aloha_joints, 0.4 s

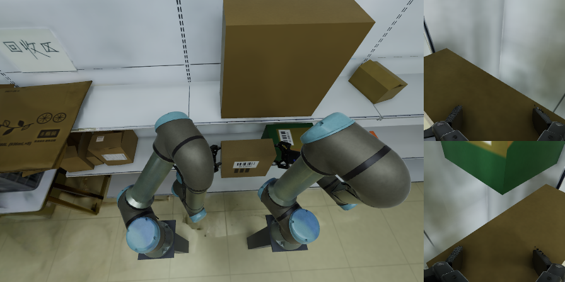R joints 29 -84 150 -126 -37 -184, 406 -316 817, 55 65 -52, -68 -1 -73, 88. L joints 29 -50 148 -245 -77 53, 407 -22 815, 60 -59 -54, 67 0 74, 88. Camera -87 43 1757, 53 -2 -85, -5 -100 -1
[0.510, -0.875, 2.591, -4.269, -1.343, 0.930, 1.00, 0.514, -1.464, 2.614, -2.207, -0.645, -3.203, 1.00]

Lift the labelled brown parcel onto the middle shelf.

[0.609, -0.887, 2.554, -4.237, -1.429, 0.987, 1.00, 0.609, -1.410, 2.605, -2.367, -0.602, -3.059, 1.00]
